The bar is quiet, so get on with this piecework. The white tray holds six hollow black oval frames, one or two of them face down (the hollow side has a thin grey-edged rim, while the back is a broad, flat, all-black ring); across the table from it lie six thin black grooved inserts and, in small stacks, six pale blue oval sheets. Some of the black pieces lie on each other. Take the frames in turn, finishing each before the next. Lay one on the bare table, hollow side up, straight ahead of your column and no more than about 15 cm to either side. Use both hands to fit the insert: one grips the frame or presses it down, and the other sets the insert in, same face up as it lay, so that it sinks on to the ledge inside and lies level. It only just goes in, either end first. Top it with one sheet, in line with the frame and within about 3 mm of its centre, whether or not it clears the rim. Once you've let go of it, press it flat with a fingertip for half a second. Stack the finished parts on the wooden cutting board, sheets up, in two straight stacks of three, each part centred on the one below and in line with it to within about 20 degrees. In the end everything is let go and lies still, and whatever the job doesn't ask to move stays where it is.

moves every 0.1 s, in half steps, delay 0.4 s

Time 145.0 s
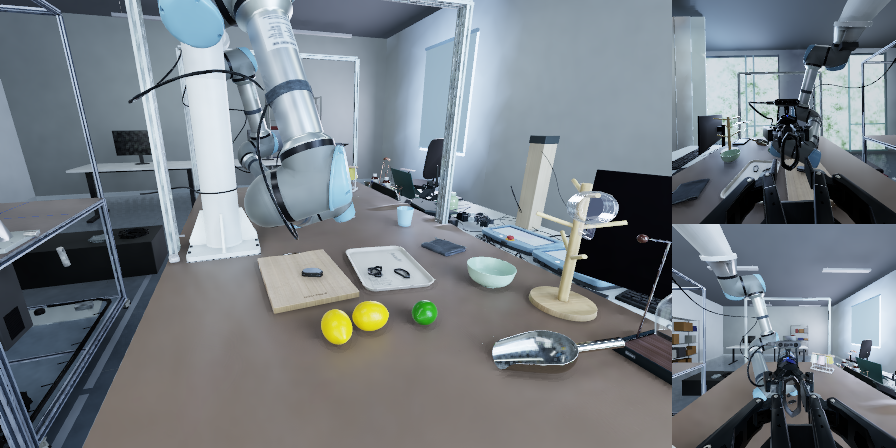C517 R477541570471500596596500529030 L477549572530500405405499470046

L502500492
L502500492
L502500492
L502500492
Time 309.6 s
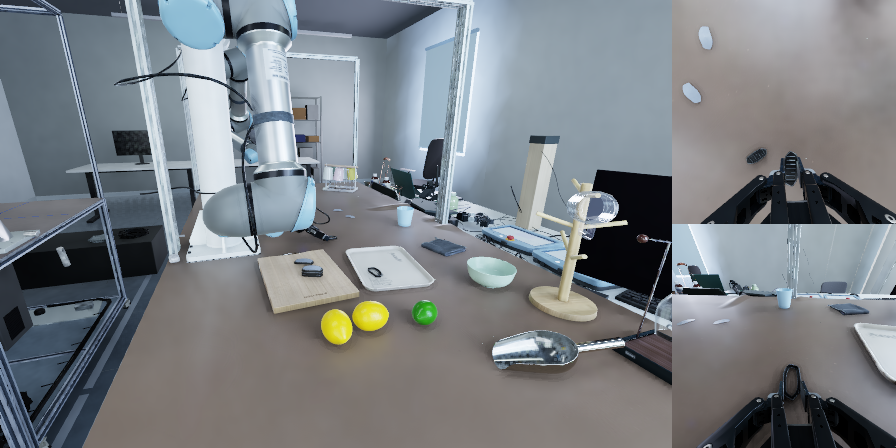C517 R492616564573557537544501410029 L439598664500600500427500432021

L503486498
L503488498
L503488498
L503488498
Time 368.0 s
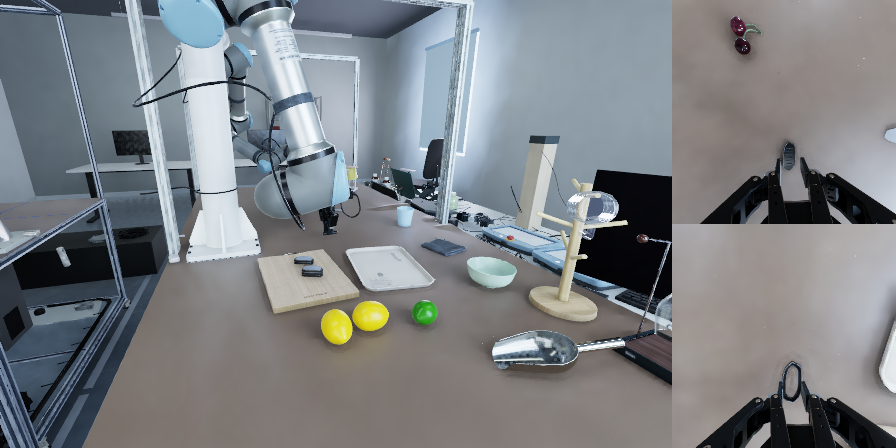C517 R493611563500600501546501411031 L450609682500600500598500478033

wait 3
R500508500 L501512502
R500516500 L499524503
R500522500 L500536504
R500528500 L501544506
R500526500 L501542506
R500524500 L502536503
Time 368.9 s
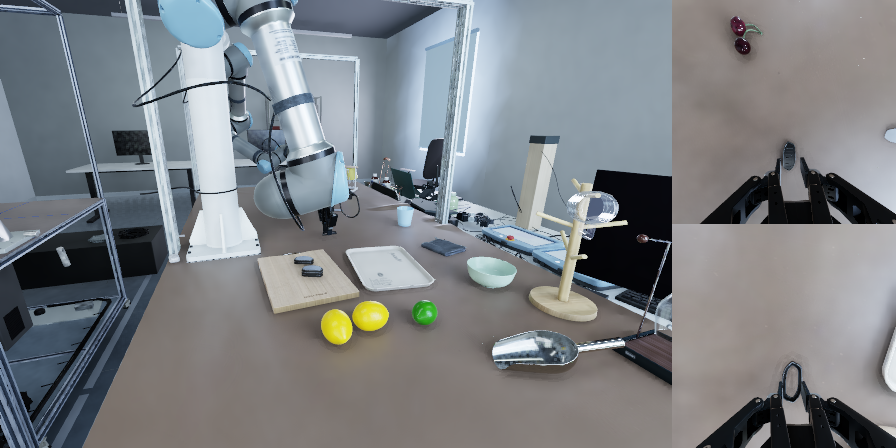C517 R493611564500600500547500412031 L450610683500600500598500478033

R500520500 L501528502
R500516500 L502520499
R500512500 L502514499
R500508500 L502508499
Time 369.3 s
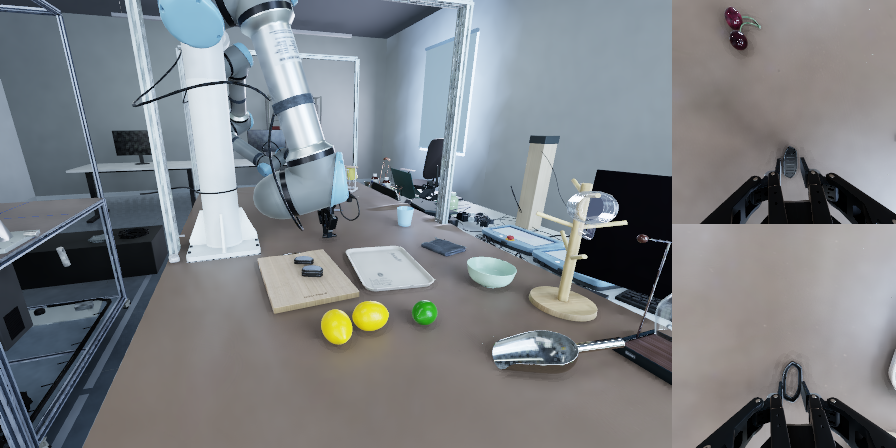C517 R492614564500600500547500411031 L450614683500600500598500478033

L500504500
R500502500500500500514 L500502500500500500466
R500500500500500500512 L500502500500500500466
R500500500500500500512 L500502500500500500466
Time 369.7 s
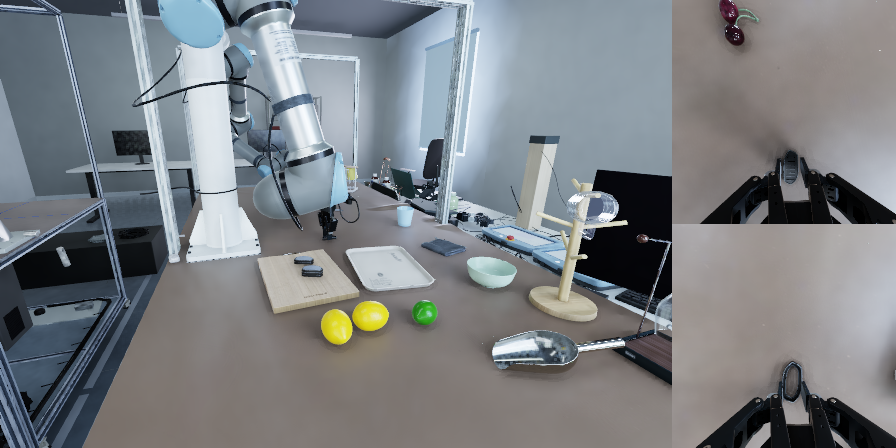C517 R492617564500600500547500411031 L450617683500600500598500478033

R500500500500500500511
R500490500500500500507 L502500499500500500479
R500482500 L500500500500500500478
R500482500506500487500 L500500500500500500478
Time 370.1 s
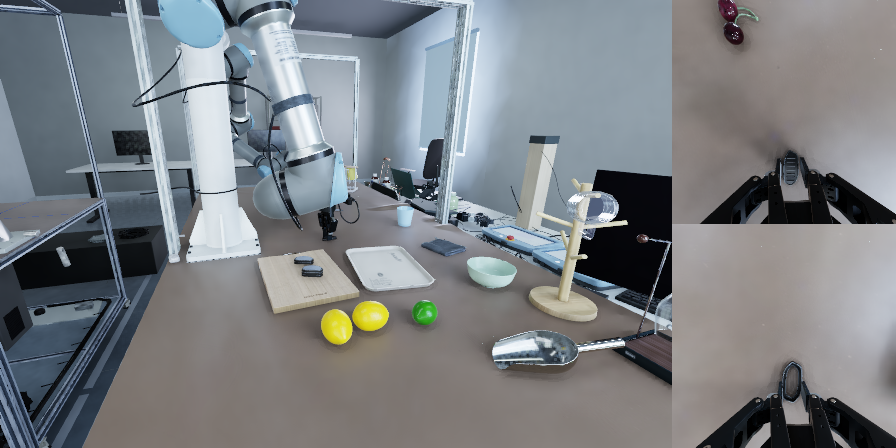C517 R492617564500600500547500411035 L450617683500600500598500478021

R500482500514500473500
R501490497520500460500
R499494498526500450500
R499494498528502446500
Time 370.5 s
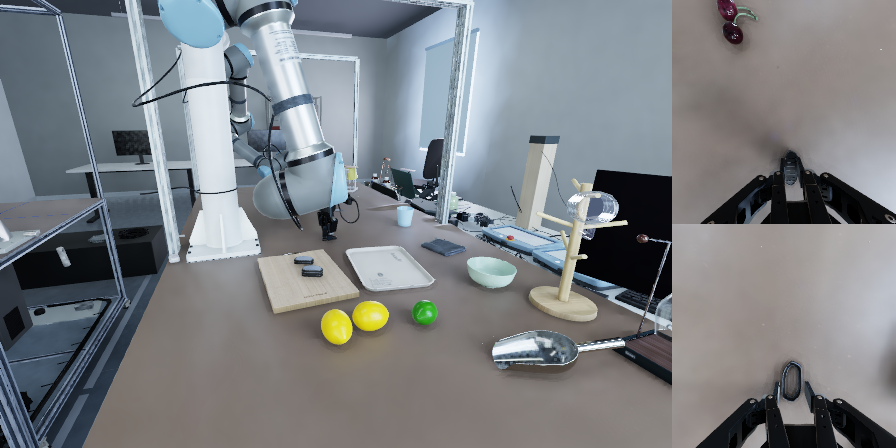C517 R492616564500600500547500411042 L450617683500600500598500478021

R500494500529502443500
R500494500531502442500
R499494498531502442500
R497492499531502442500
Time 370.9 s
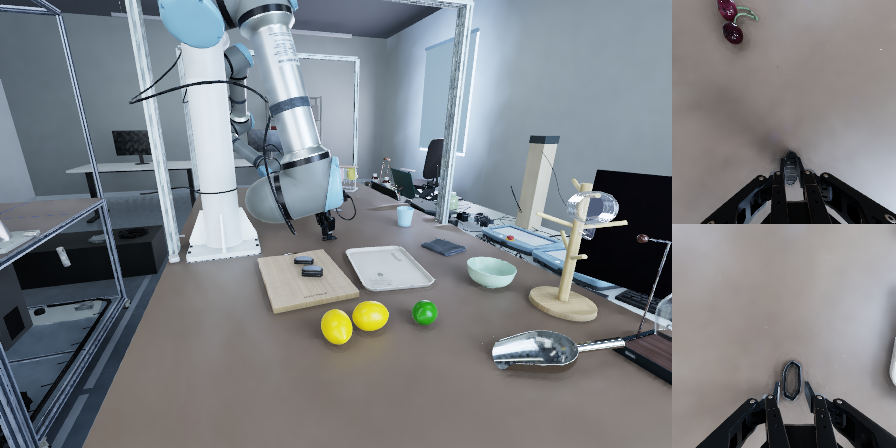C517 R492615564517598509547500412042 L450617683500600500598500478021

R497492499531500442500
R496492498531500442500
R498494497531500442500
R497496495531502442500
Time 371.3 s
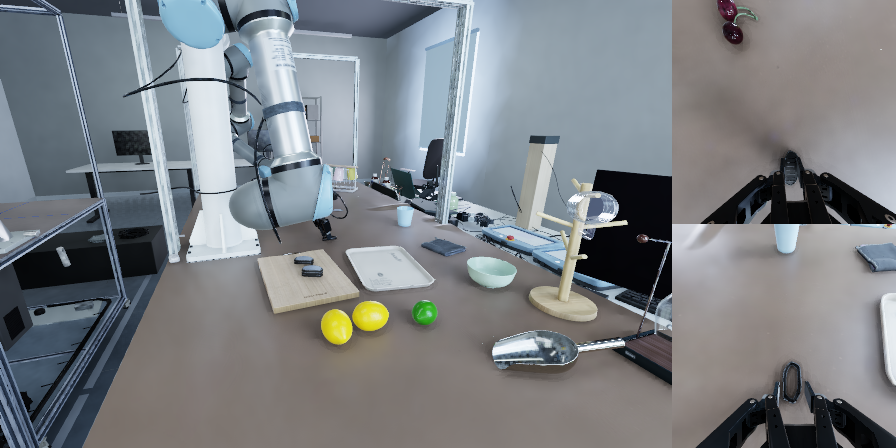C517 R493615564538591519546500411042 L450617683500600500598500478021

R497494495531502442500
R497502495523502456500
R499510494516500472500
R500512496509500483500
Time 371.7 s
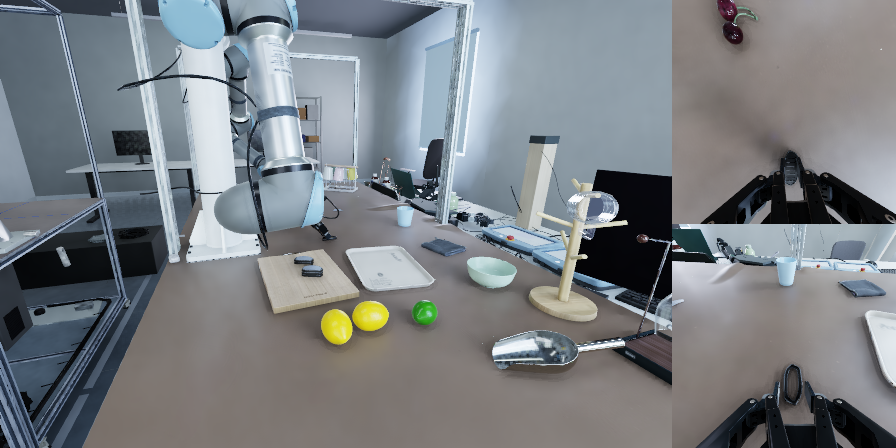C517 R492614564560573531546500411042 L450617683500600500598500478021

R501512497505500492500
R501508497502500496460 L500490500
R500504500501500497460 L500482500
R500502500500500500460 L502470496
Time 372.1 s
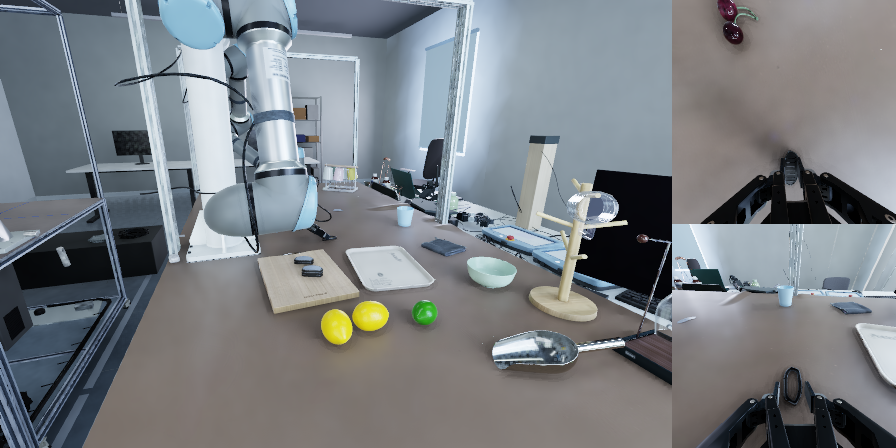C517 R492614564571560537546501411042 L450617683500600500598500478021

L504462495
R500500500500500500471 L507456491
R500500500500500500471 L507452491
R500500500500500500471 L507452489
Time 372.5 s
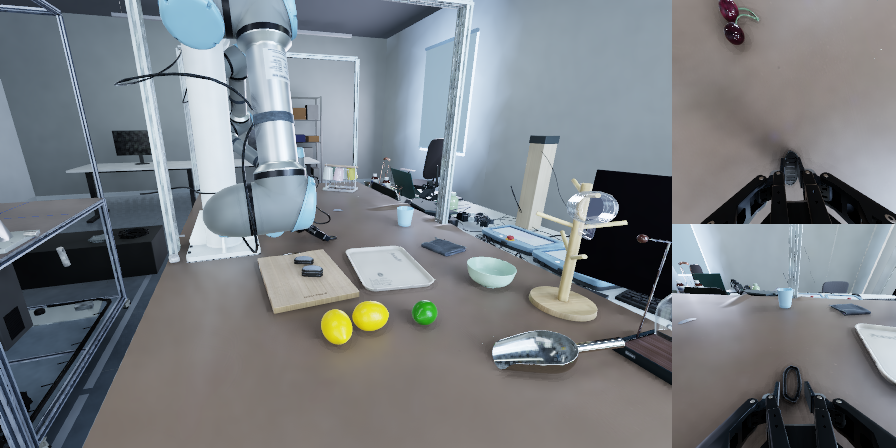C517 R492616564573557538546501411035 L450617683500600500598500478021

L506452490
L507456491
L505466492
L506470494
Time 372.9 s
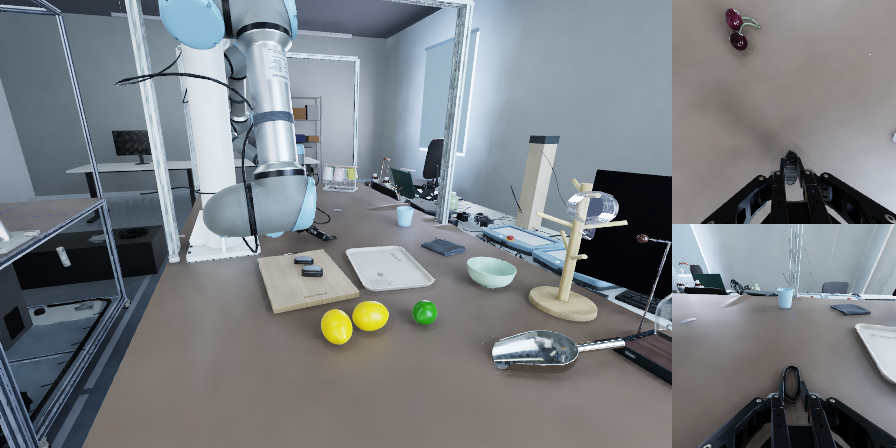C517 R492616564573557538546501411029 L450611682500600500598500478021

L506472494
R500502500 L506472494
L504472495
L504474495
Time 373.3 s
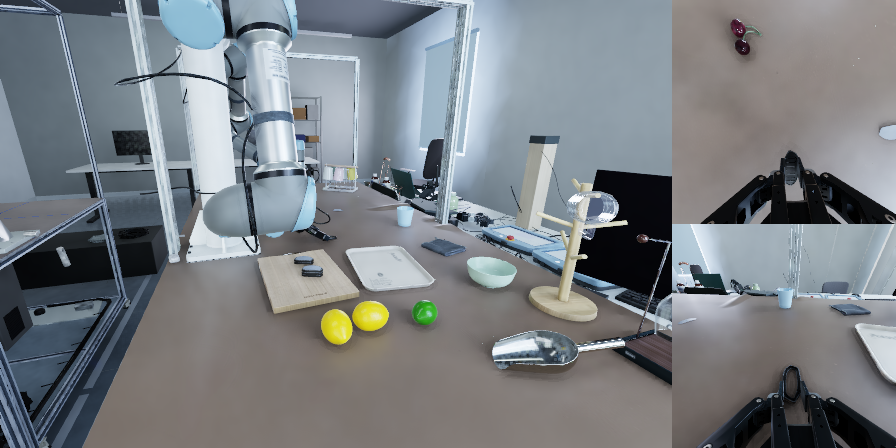C517 R492616564573557538546501411029 L450607681500600500598500478021

L504476495
L504478495
L504480495
R501502497 L505480497
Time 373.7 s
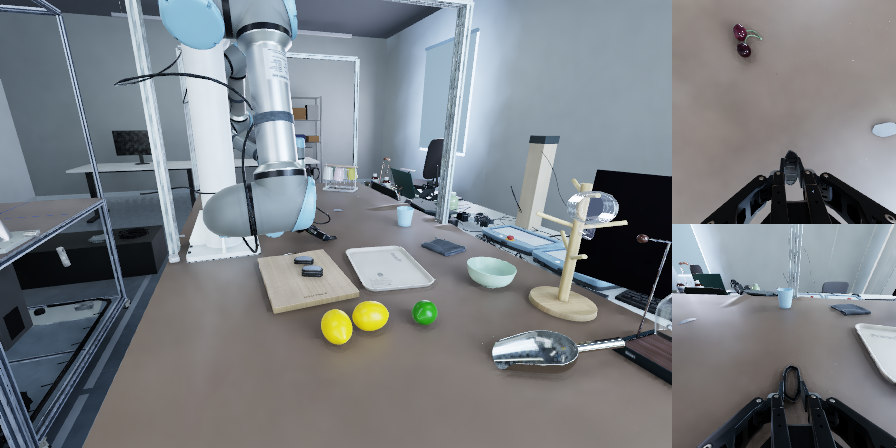C517 R492616564573557538546501411029 L451604681500600500598500478021

L503482498
L503484498
L503486498
L503486498
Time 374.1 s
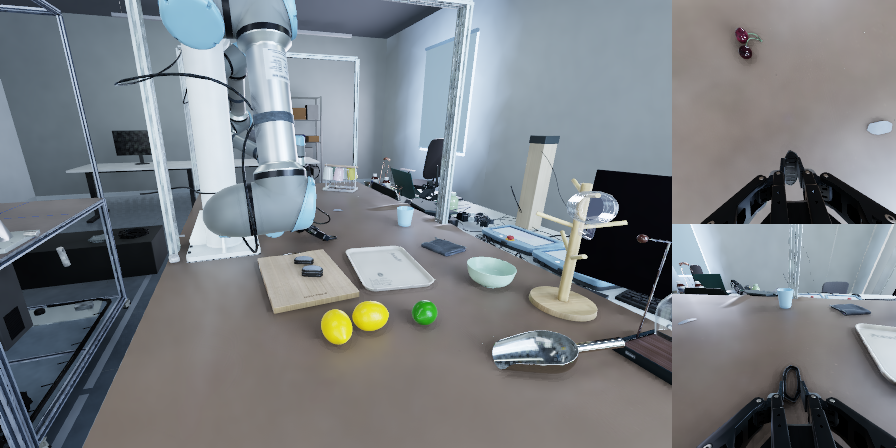C517 R492616564573557538546501411029 L451601680500600500598500478021

L503488498
L503488498
L503490498
L503490498
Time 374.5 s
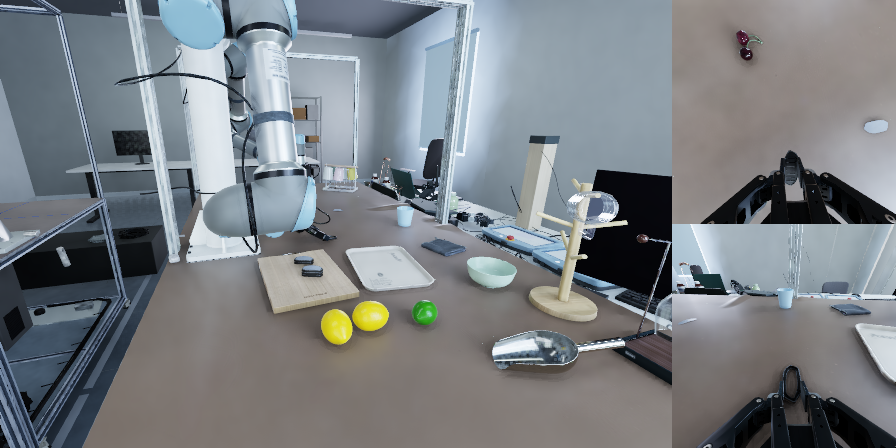C517 R492616564573557538546501411029 L451600680500600500598500478021

L503490498
L503490498
L503490498
L503490498
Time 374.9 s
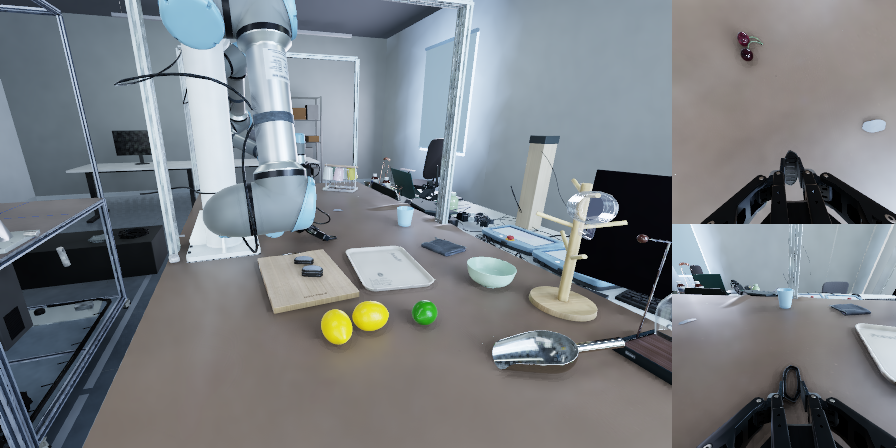C517 R492616564573557538546501411029 L451599679500600500598500478021

L503490498
L503488498
L503490498
L503492498
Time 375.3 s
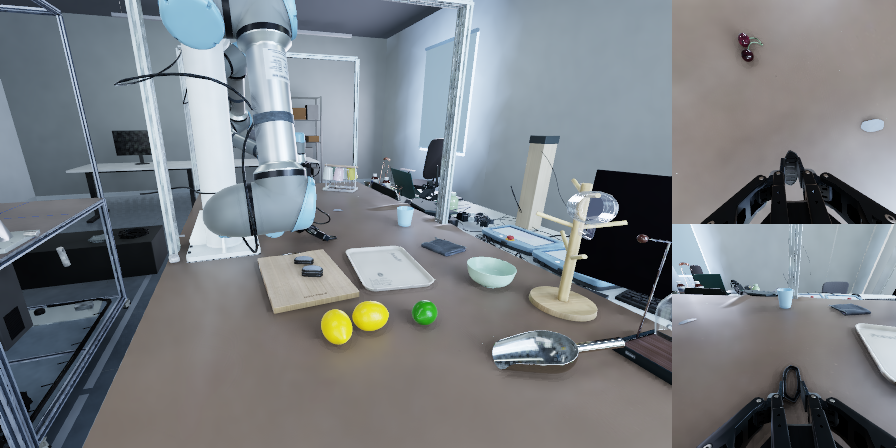C517 R492616564573557538546501411029 L451598679500600500598500478021

L503496498
L503496498
hold
hold
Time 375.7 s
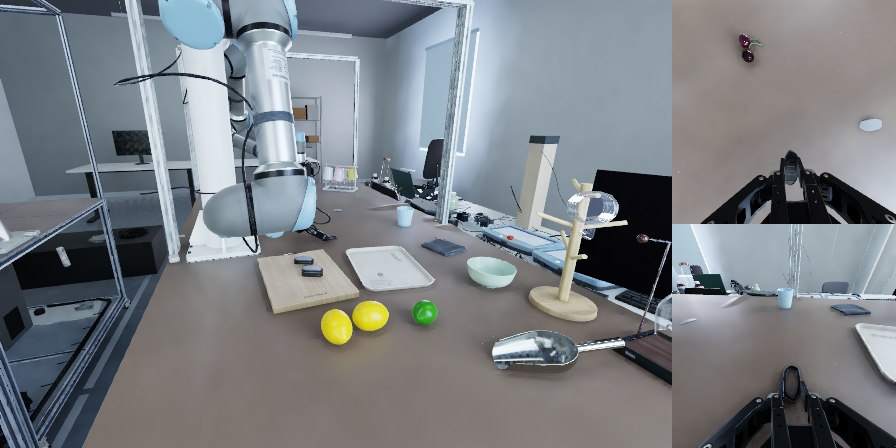C517 R492616564573557538546501411029 L451597679500600500598500478021

hold
hold
hold
hold
L506506494500502500490
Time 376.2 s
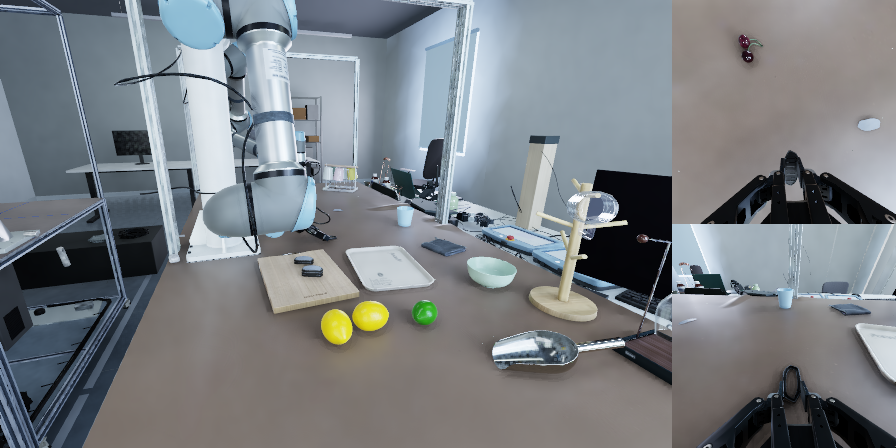C517 R492616564573557538546501411029 L452596679500600500598500478021

L524520474500510500490
L552540443500522500490
L585564401501536502490
L615582353503548501490
L641590303503560501490
L614572332503550501490
L623568295501556502490
L624560259500562500490
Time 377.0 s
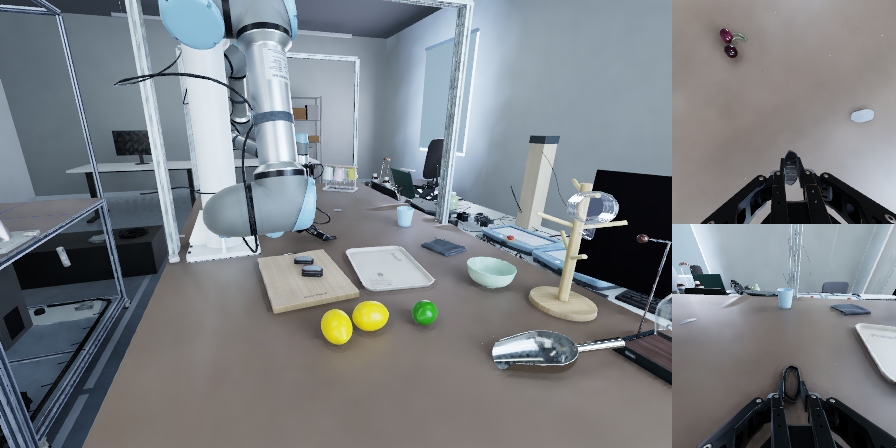C517 R492616564573557538546501411029 L458600673500600500596500470021

L598544300500550500490
L603536262500556500490
L599522235500560500490
L577514285500548500490
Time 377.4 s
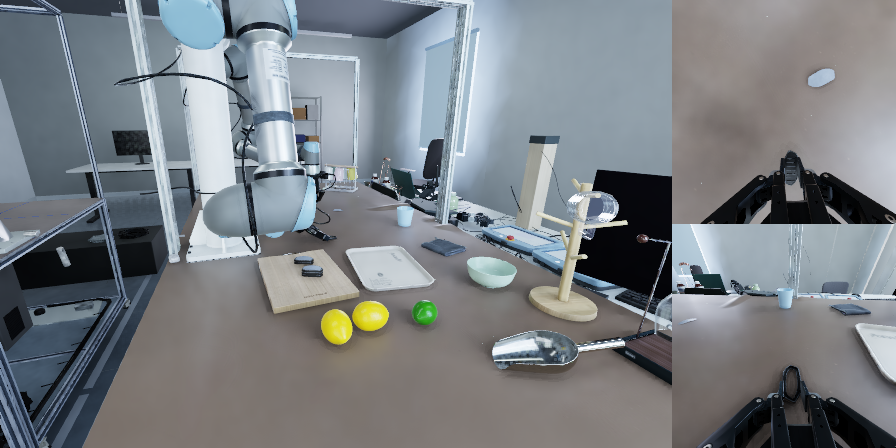C517 R492616564573557538546501411029 L473609651500600501586500450021

L573500259500552500490
L566486254500552500490
L547486305501542502490
L541478306500540500490
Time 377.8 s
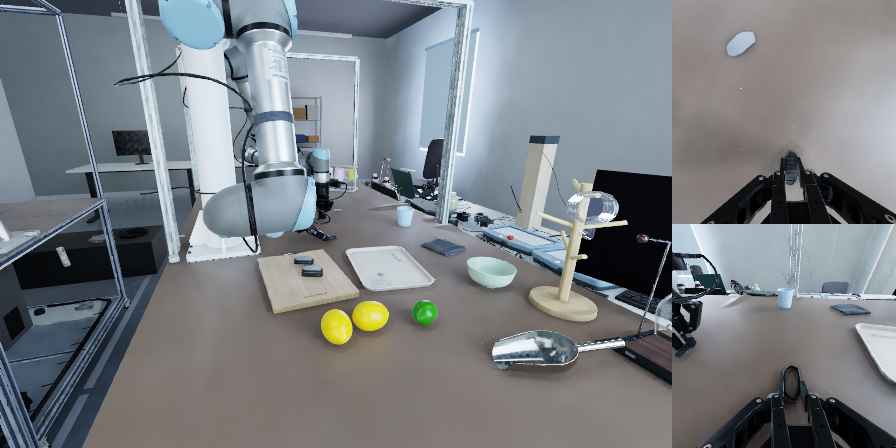C517 R492616564573557538546501411029 L488614619500600500570500429021

L531476328500536500490
L521478359500528500490
L513484400500520500490
L505490439500512500490
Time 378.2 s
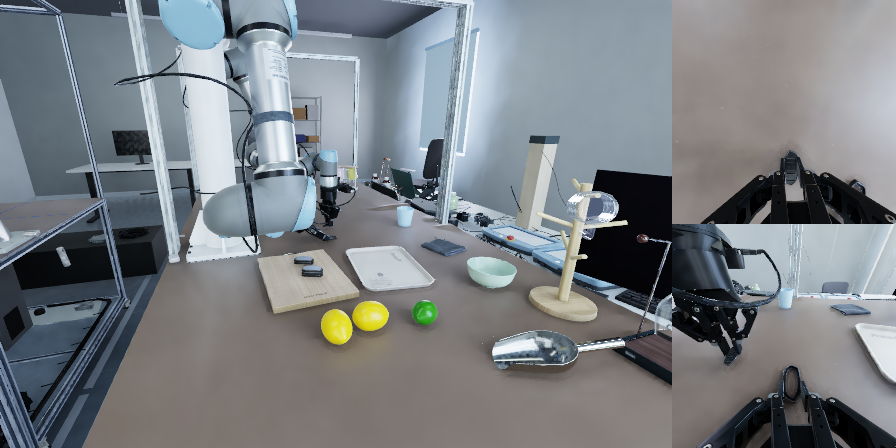C517 R492616564573557538546501411029 L495613596501600500557500418021

L501496467501506502490
L500500484
L499500491
L497502495
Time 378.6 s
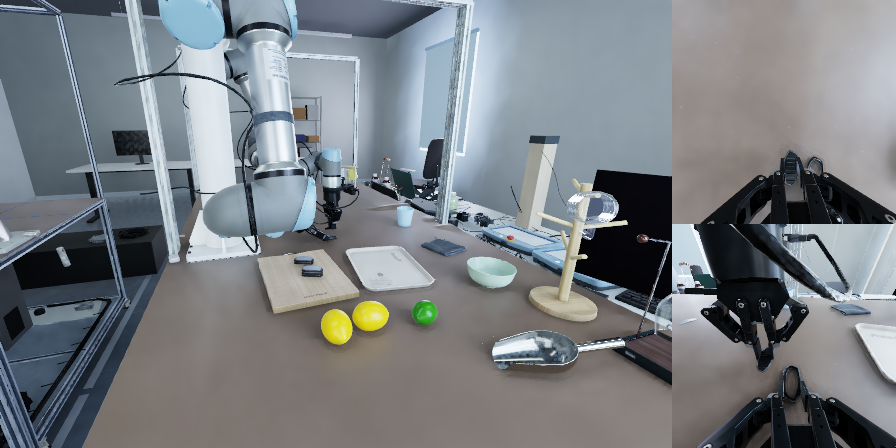C517 R492616564573557538546501411029 L498610579501600500546500411021

L498502497
hold
hold
hold
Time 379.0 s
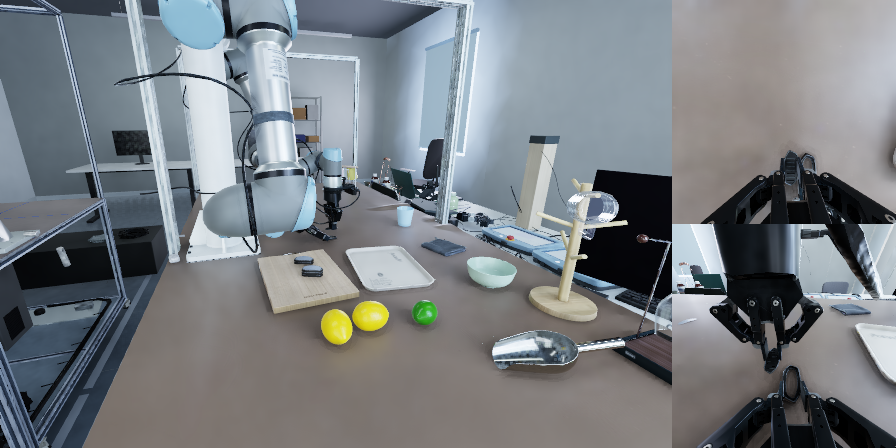C517 R492616564573557538546501411029 L499610576500600500544500410021

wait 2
L498504489
L497506479499498498490
L495510468
L495510461499496498490
L495512461
L496510463500494500490
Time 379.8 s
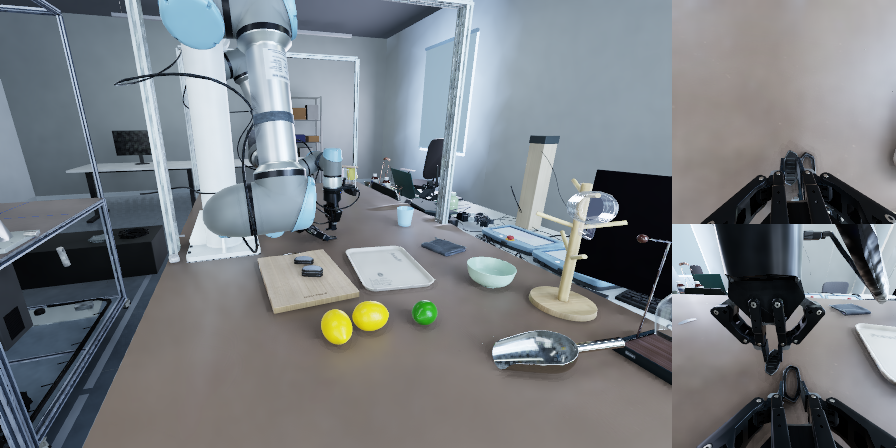C517 R492616564573557538546501411029 L498610575500600500544501410021

L496510465
L492510467
L492514475
L492516479
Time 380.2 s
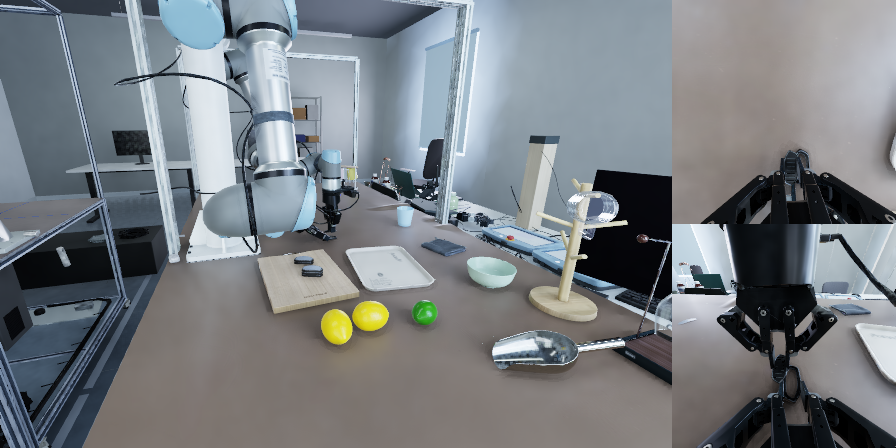C517 R492616564573557538546501411029 L498612571501600500546500411021

L494514485
L498514492
L501512495
L502510496
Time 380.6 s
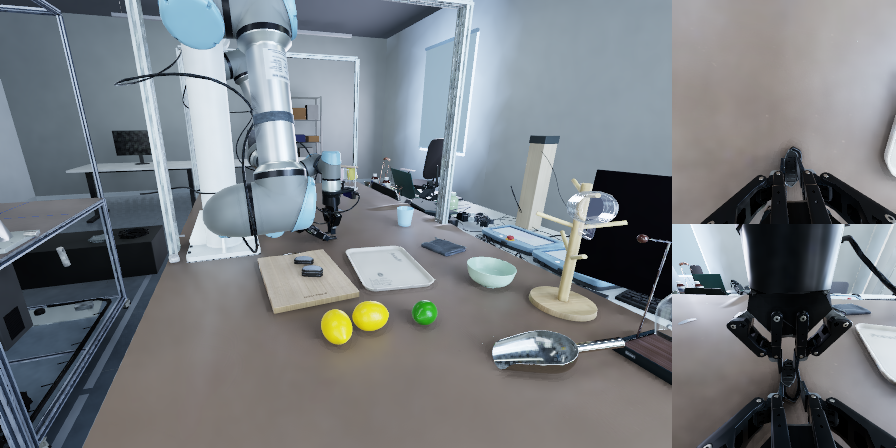C517 R492616564573557538546501411029 L497613567500600500547500412021

L502508499
L502506499
hold
hold
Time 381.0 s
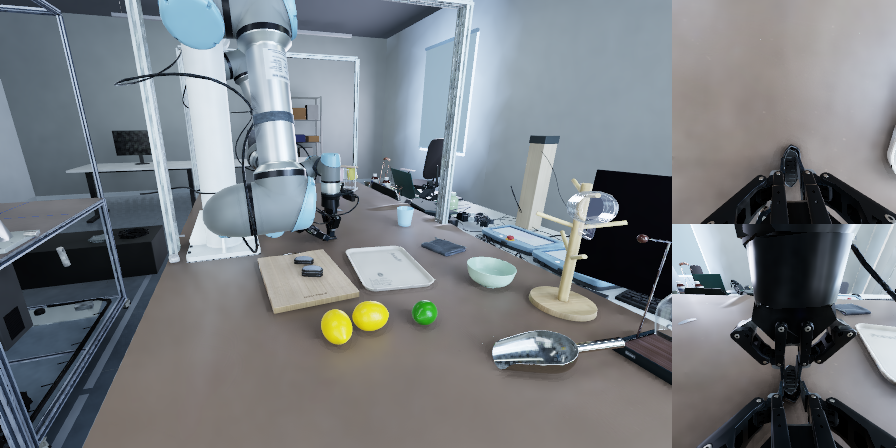C517 R492616564573557538546501411029 L497615566500600500547500412021

hold
L502500499500500500514
L502500499500500500508
L500500500500500500508
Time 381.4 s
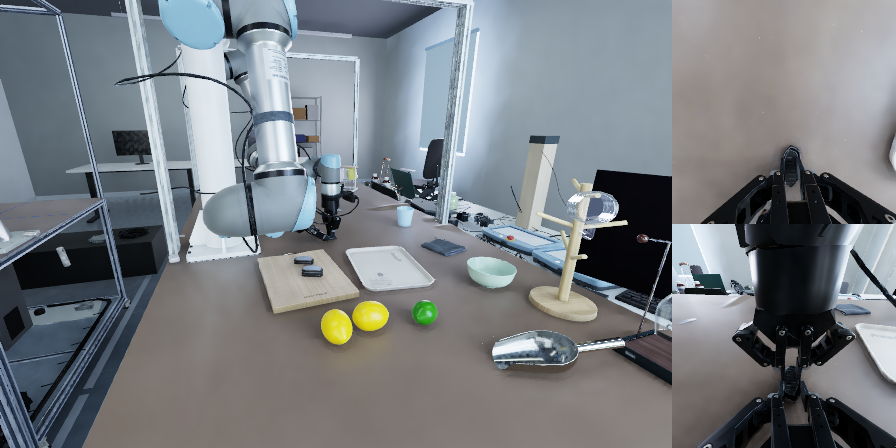C517 R492616564573557538546501411029 L497615566500600500547500412021

L500498500500500500508
L500494500
L500490500
L500490500500500500470
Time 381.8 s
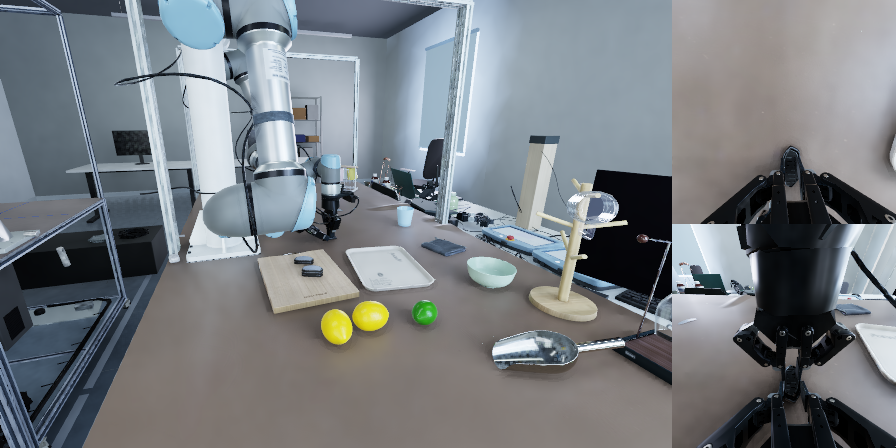C517 R492616564573557538546501411029 L497615566500600500547500412023

L500490500500500500470
L501494502500500500470
L501496502
L503500501500500500484
